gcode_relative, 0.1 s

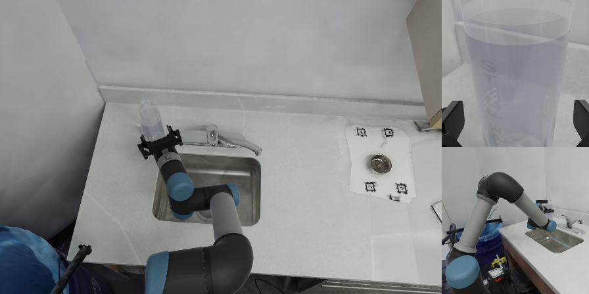R 750 298 130, 86 38 -35, 41 -91 0, 85. Camera 131 75 1252, 45 0 -89, 0 -100 0

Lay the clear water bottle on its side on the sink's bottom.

G91 G1 X3.5 Y1.7 Z-2.5 A0.0 B0.0 C0.0 S85.0
